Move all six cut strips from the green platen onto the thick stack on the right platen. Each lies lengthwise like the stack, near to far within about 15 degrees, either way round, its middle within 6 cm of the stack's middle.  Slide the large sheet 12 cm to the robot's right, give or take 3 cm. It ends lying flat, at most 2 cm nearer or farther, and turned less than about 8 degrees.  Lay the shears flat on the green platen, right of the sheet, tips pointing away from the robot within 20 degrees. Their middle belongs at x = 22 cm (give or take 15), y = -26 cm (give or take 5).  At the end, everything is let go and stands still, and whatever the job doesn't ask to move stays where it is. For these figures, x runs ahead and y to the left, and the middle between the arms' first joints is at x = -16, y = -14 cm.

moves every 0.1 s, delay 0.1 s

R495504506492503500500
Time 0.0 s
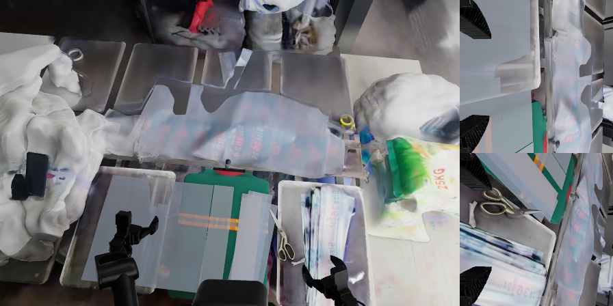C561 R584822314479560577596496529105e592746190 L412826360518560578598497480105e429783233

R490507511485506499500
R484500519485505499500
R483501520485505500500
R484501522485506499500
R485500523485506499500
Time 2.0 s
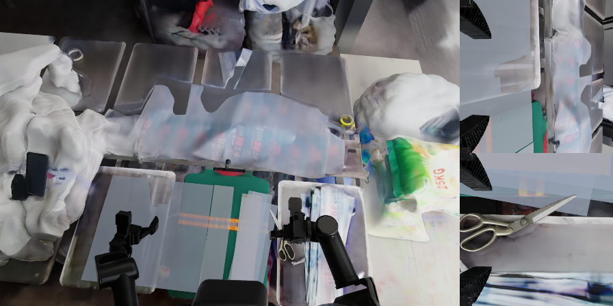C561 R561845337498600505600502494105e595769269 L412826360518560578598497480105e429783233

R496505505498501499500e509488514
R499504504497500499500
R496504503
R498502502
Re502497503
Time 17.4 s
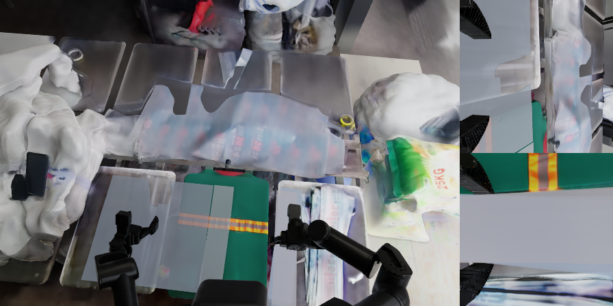C561 R564848330500600503599500487096e615742279 L412826360518560578598497480105e429783233

R537498506
R537497507502500499490
R538497507
R537497506501499500490
R537497507
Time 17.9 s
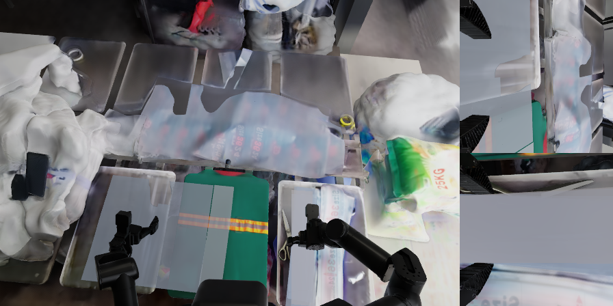C561 R583849331501600504599500490096e620736275 L412826360518560578598497480105e429783233

R537497507501500499490
R537497507
R536498506502499500490
R533499506e503499494
R528499504e501501496
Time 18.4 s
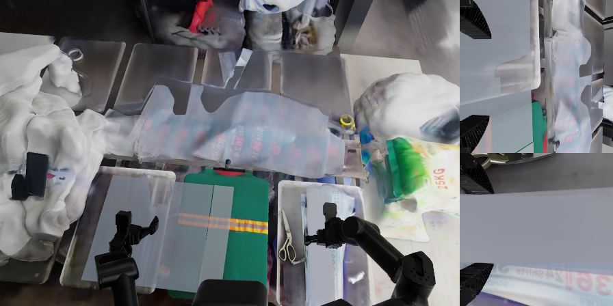C561 R601849333502600506600499492096e622733274 L412826360518560578598497480105e429783233

R517499503
R511504502
R509508503
R506509502
R504508500
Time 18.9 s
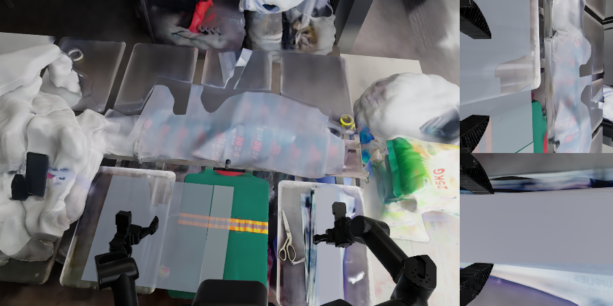C561 R608851334501600506600499491096e622734273 L412826360518560578598497480105e429783233

R503505500
R502505501
R501506502
R500506501
R501506501
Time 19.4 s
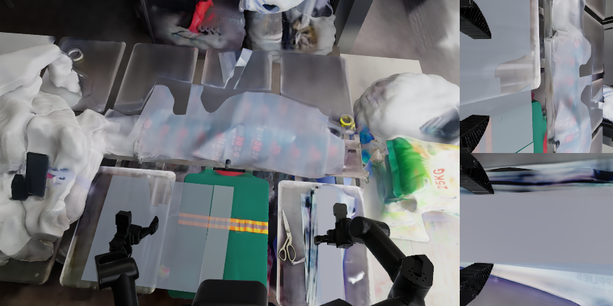C561 R609855334501600506600499491096e621735274 L412826360518560578598497480105e429783233

R501503501
hold
hold
R498500501
R498500501
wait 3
R500499500500500500514
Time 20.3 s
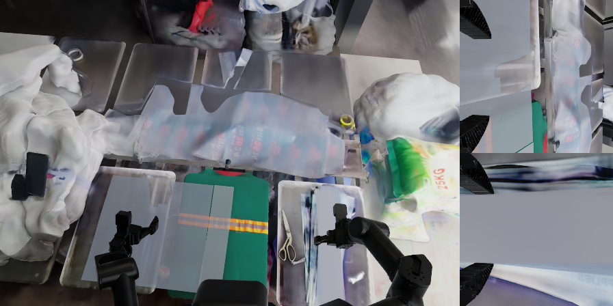C561 R610856334501600506600499491096e621736274 L412826360518560578598497480105e429783233

R500498500500500500510
R500489500500500500508
R500480500
R489474504
R476473506
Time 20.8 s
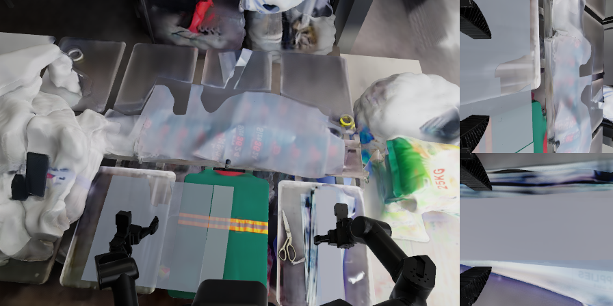C561 R608850334502600505600499490106e622734274 L412826360518560578598497480105e429783233

R465484506
R465494506
R462499505
R475500502
R475500502499500500500
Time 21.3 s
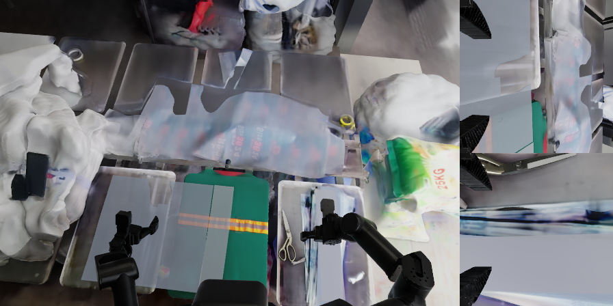C561 R591846336501600506600500491106e621735275 L412826360518560578598497480105e429783233

R471499503
R459499504
R475499503e493512502
R475500502e492514502
R470500503500501501500
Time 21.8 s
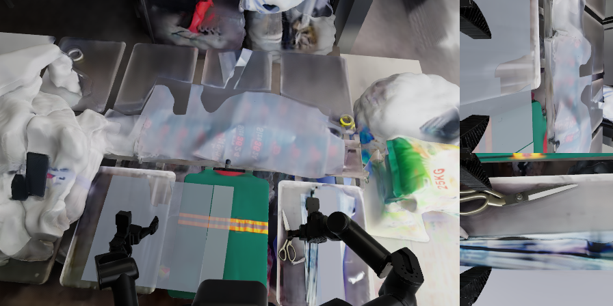C561 R579846337502600505599498490106e617740278 L412826360518560578598497480105e429783233

R460500503
R476500502
R476499502
R471500502
R460500502499500501500
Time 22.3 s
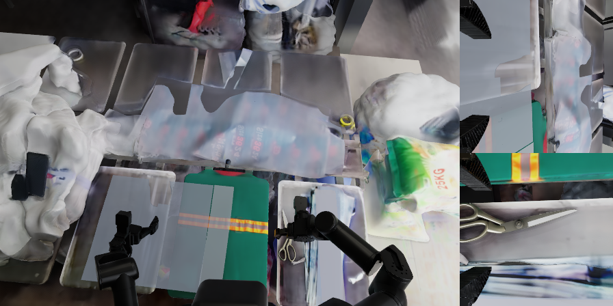C561 R563846338501600505599500489106e612746281 L412826360518560578598497480105e429783233

R474500501
R476499503
R472499504
R461499503e479517508
R476499502e486512505
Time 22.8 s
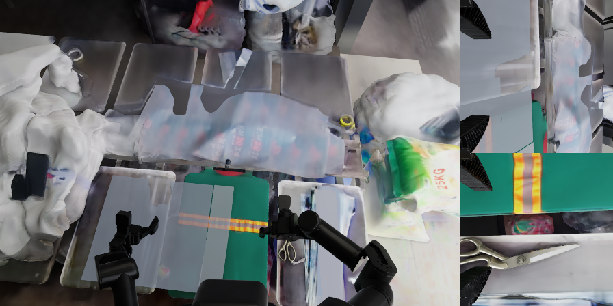C561 R547846339501600504599500489106e604751285 L412826360518560578598497480105e429783233

R476500503
R473500504499501500500
R461499503
R477499503
R477500503
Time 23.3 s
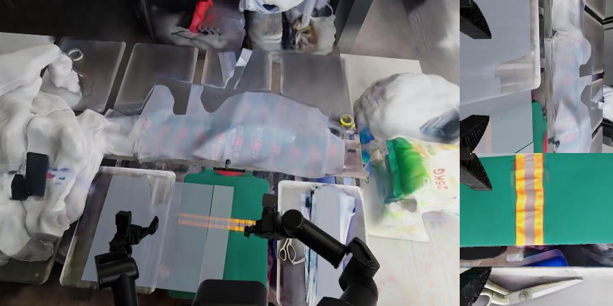C561 R533846339499600503599502489106e595757289 L412826360518560578598497480105e429783233

R472500504
R462499503500500500500
R477499503
R478500504e485498512
R472500505e480498514
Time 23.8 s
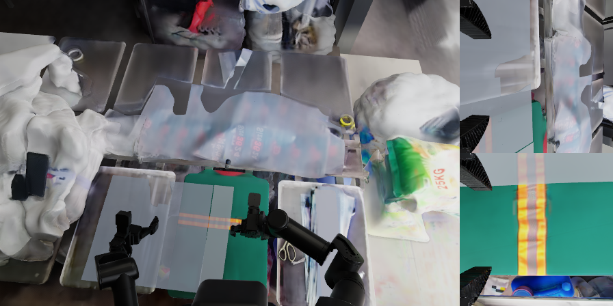C561 R520846341500600502599501487106e585760292 L412826360518560578598497480105e429783233

R463498504500500500500
R477499503
R478501503
R472504504
R465503503
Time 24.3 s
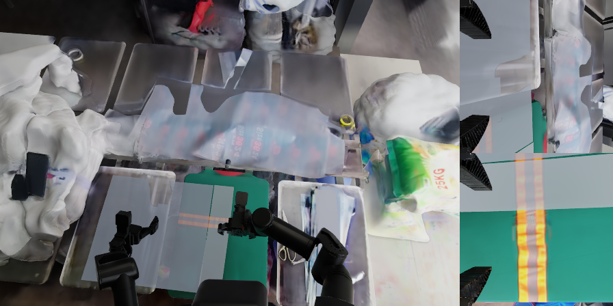C561 R504847342499600502599501487106e574760297 L412826360518560578598497480105e429783233

R478502503e482494511
R484503504e486492511
R486505505
R484505502
R488504502
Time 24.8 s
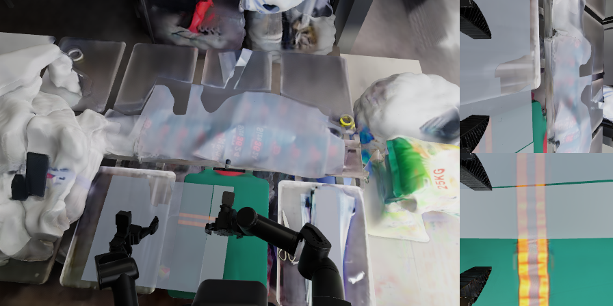C561 R493849342499600502599501487106e564759301 L412826360518560578598497480105e429783233

R491503503
R492502503
R493502502e493492507
R494501502e494491508
R496501504
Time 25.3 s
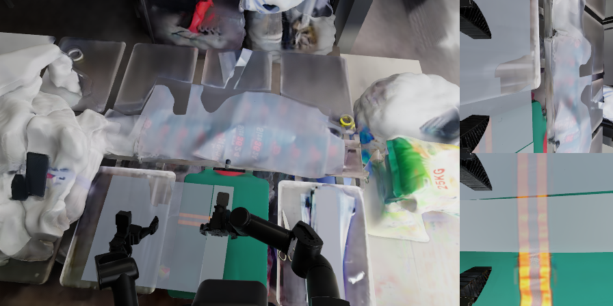C561 R489850343499600502599501487106e559758302 L412826360518560578598497480105e429783233

R495501503
R496501501
hold
hold
hold
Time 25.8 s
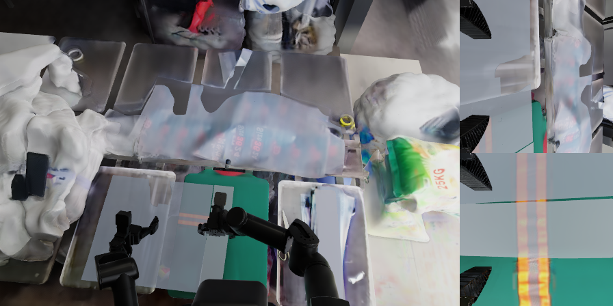C561 R488851343499600502599501487106e557757303 L412826360518560578598497480105e429783233

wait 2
R502508501
R504517501
R505513499
R504512497499501500500
R502513498
R503513497
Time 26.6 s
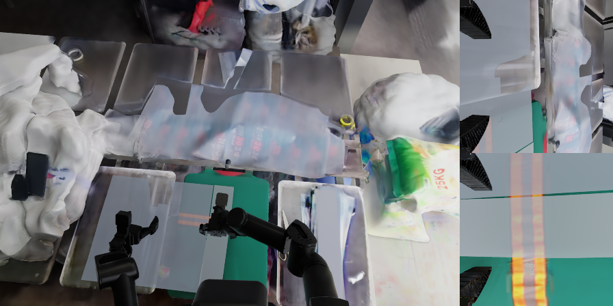C561 R489857344499600502599502486106e555758302 L412826360518560578598497480105e429783233

R501510497
R501509498
R501508498
R499505498
R496502498
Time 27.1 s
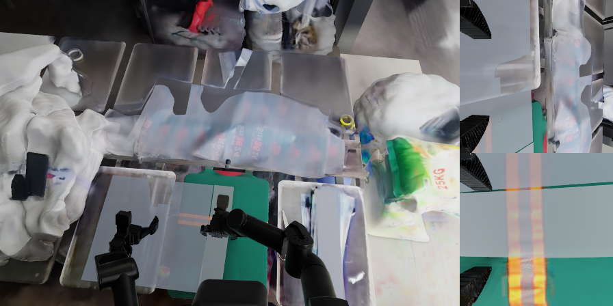C561 R489860344499600502599501486106e553758302 L412826360518560578598497480105e429783233

R494501498
R494501499
R497501499
R500501499
hold
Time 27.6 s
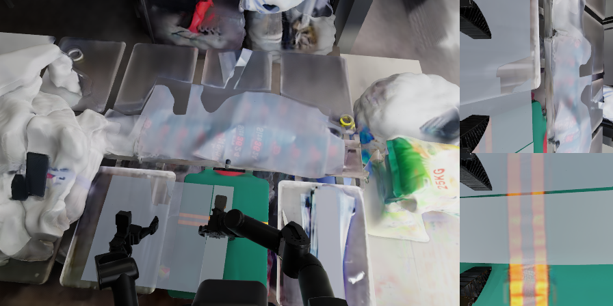C561 R487861344499600502599501486106e551758301 L412826360518560578598497480105e429783233

hold
hold
hold
hold
hold
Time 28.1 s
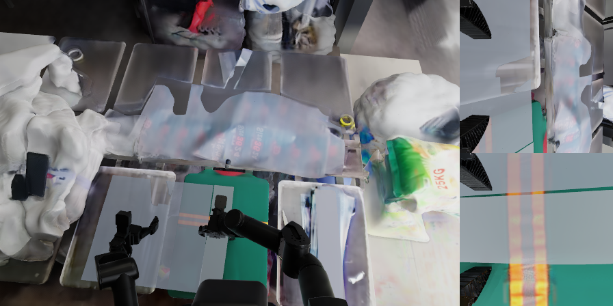C561 R487861344499600502599501486106e551758301 L412826360518560578598497480105e429783233

hold
hold
hold
hold
hold
R500500500500500500494
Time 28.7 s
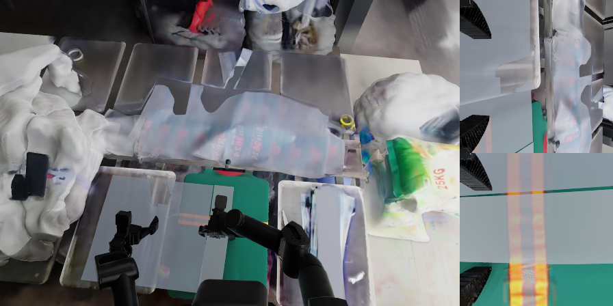C561 R488861344499600502599501486106e551758302 L412826360518560578598497480105e429783233

R500499500500500500494
R500499500500500500489
R500499500500500500489
R500499500500500500489
R501500500500500500489
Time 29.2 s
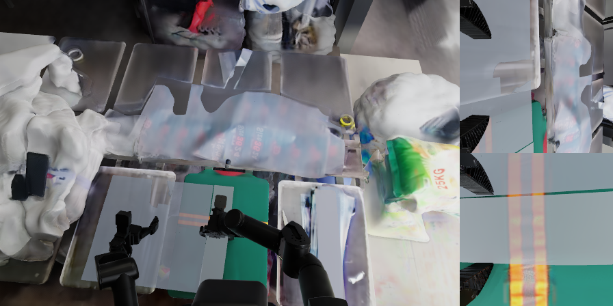C561 R487860344499600502599501486095e551758302 L412826360518560578598497480105e429783233

R501501500500500500489
R501502500500501500489
R501502500500501500494
R501502500500501500494
R501502500500500500494
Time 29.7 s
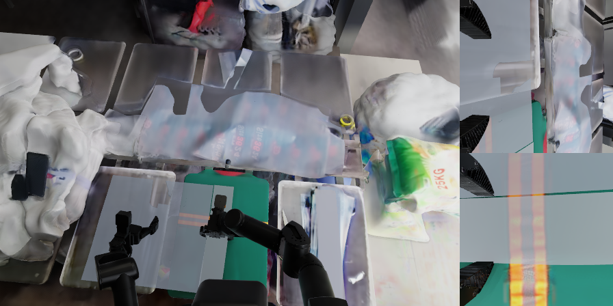C561 R487860344499600502599501486094e552758302 L412826360518560578598497480105e429783233

R501502500500500500504
R501502500
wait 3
R501502500
R501496500500501500490
R501490500
R500480500
R498472500
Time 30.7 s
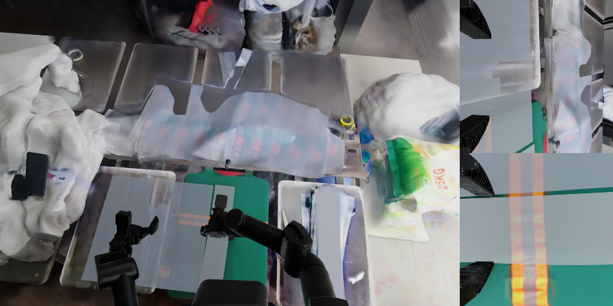C561 R488857343500600501599500486094e556758302 L412826360518560578598497480105e429783233

R509466501
R521463500
R531477500
R532491500
R535498497500499500490
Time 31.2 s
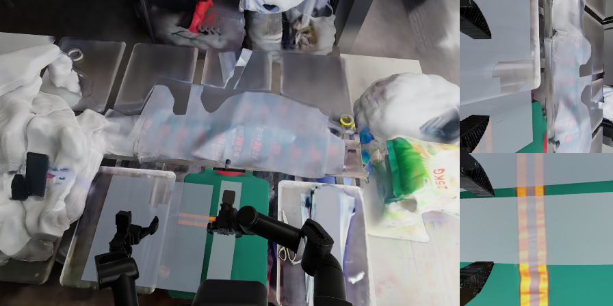C561 R500845343499600502599501486094e570756302 L412826360518560578598497480105e429783233

R521499497e520493500
R520498498e520492499
R528497498
R538499498
R522499498
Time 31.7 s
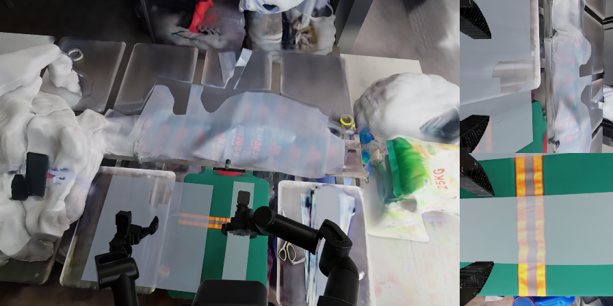C561 R515845342500600502599501487094e583753300 L412826360518560578598497480105e429783233

R520499497501500500490
R526499497
R537500497
R522499498
R521498498
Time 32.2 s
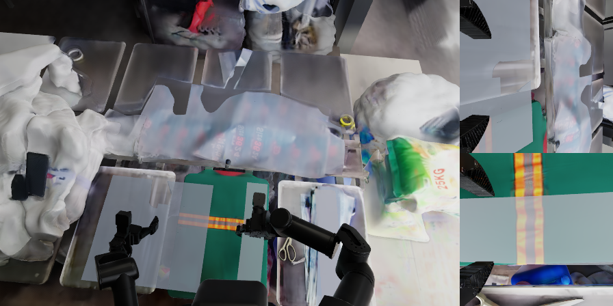C561 R528845341500600503599500486094e594750296 L412826360518560578598497480105e429783233

R526498497
R538500498501500499490
R522499499
R520499498
R527499497
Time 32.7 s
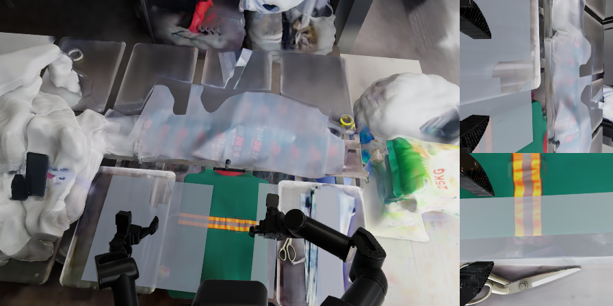C561 R540845339500600503599501488094e602746292 L412826360518560578598497480105e429783233

R539499498
R522499498
R520499498
R526499497
R539499498
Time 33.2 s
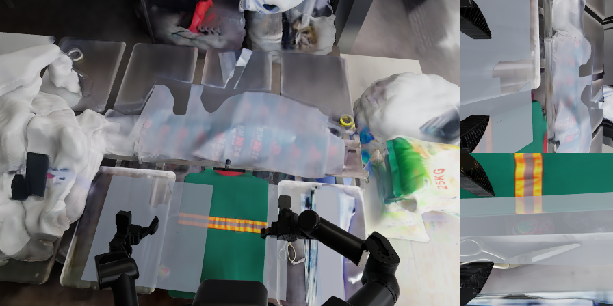C561 R555845338500600503599501488094e609742287 L412826360518560578598497480105e429783233

R523499500
R523499500501500499490
R528498499
R538498498e513493484
R523499500e507498490
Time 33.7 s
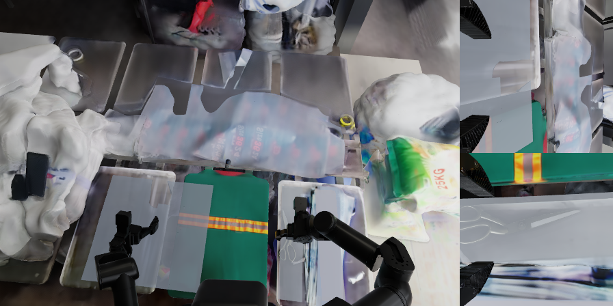C561 R571845337501600504599500488094e615738282 L412826360518560578598497480105e429783233

R522500499
R528500498
R540499498501500499490
R524498500
R523498500
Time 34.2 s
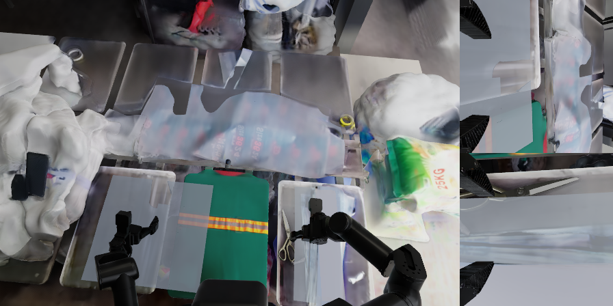C561 R585846335501600504599499488094e620735278 L412826360518560578598497480105e429783233

R528499500
R540499500
R524498501
R522499500
R525500499501500500490
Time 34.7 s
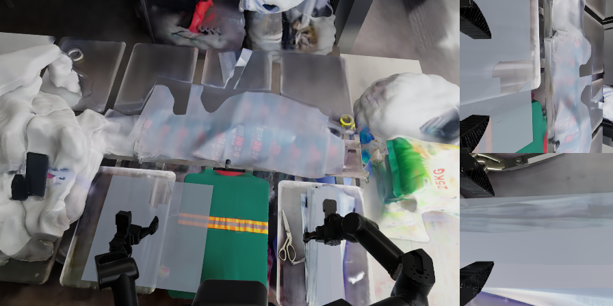C561 R596846335500600504599501489094e622732275 L412826360518560578598497480105e429783233

R531499499
R520499500
R512505501e500505497
R509509500e498507498
R505510499
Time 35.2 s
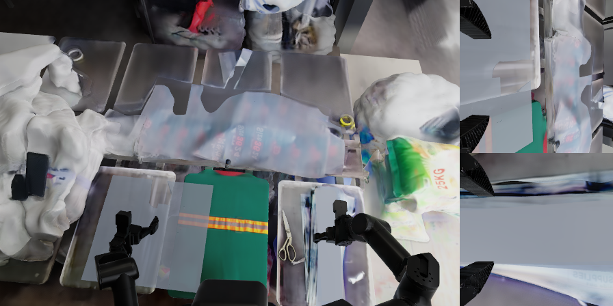C561 R607848334501600505599499489094e623731273 L412826360518560578598497480105e429783233

R505508500
R503506501
R502506500
R502507500
R502507500
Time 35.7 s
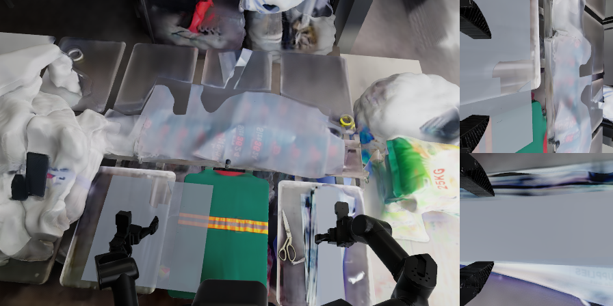C561 R609851334501600505599499488094e622733274 L412826360518560578598497480105e429783233

R502507500
R500505499
R499502499
hold
hold
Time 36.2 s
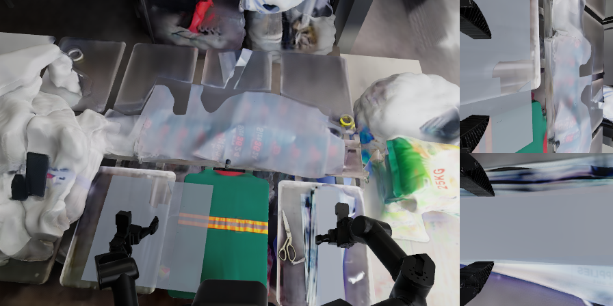C561 R610853334501600505599499488094e622734274 L412826360518560578598497480105e429783233

hold
R499500501501500500514
R499499501500500500513
R500491500500500500510
R501483501500500500505
R493477503501501500500
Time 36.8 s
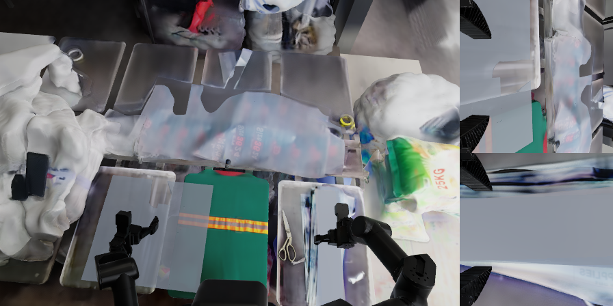C561 R610850333501600504599499488106e622733274 L412826360518560578598497480105e429783233

R485475506501503500500
R473484506500505501500
R467493507500507501500
R467498505500506501500
R466499503499506502500
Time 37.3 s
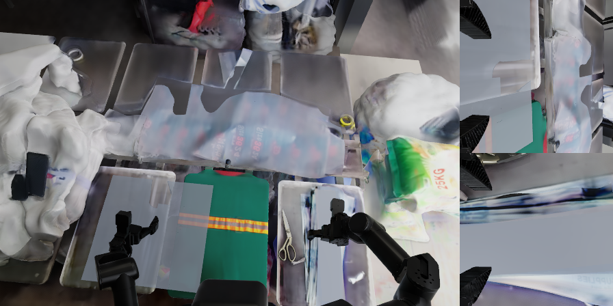C561 R597844335501600504598500478106e623732273 L412826360518560578598497480105e429783233

R464498504499507502500
R466498505499506501500
R466501504499504501500
R467503504500503501500e491517503
R468503502500502501500e491517502
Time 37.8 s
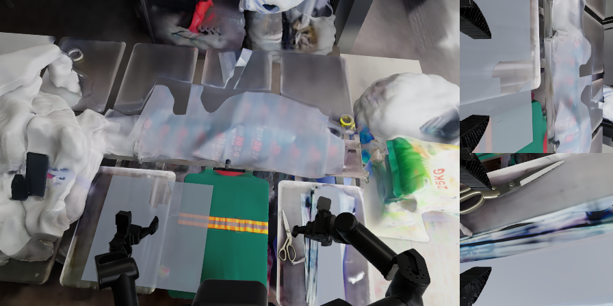C561 R581844336500600502595500469106e620737276 L412826360518560578598497480105e429783233

R480502501
R484502502
R485502503
R483503502
R487503501
